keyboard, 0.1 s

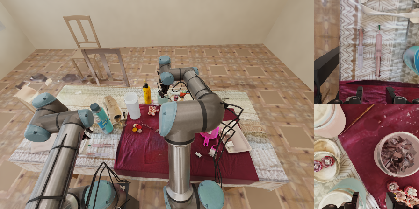R 35 770 743, 0 100 -1, -54 0 -84, 46. L -414 697 365, 21 98 0, 0 0 100, 38. Camera 929, -2 77 64, 100 3 0

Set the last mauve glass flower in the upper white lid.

R> a11 f7 s6 q6 L> x1
